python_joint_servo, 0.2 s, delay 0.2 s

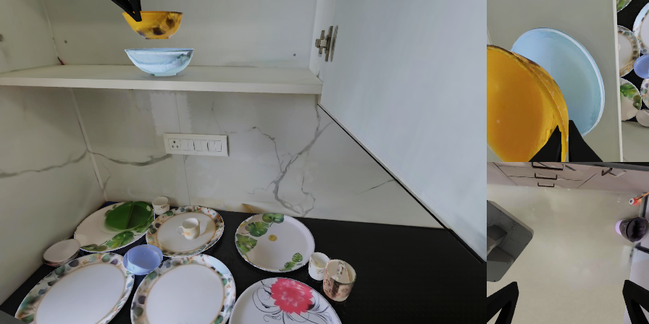R joints -16 -157 -4 139 -129 -47 13, 347 -240 487, 27 -1 -96, 62 -77 18, 89. L joints 30 138 -19 -85 42 7 81, 368 673 756, 47 15 -87, -78 -39 -49, 6. Torso joints -240. Base. Head 45 28. Camera 94 77 715, 63 62 -46, 70 -71 0
right.servo_j([-0.282, -2.735, -0.067, 2.426, -2.246, -0.817, 0.232])
right.gripper.move(0.089)
left.servo_j([0.532, 2.401, -0.325, -1.479, 0.727, 0.127, 1.411])
left.gripper.move(0.006)
torso.move(-0.240)
base.move(0.000, 0.000, 0.000)
head.move(0.781, 0.483)

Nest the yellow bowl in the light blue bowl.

left.servo_j([0.522, 2.395, -0.322, -1.477, 0.731, 0.123, 1.411])
left.gripper.move(0.000)
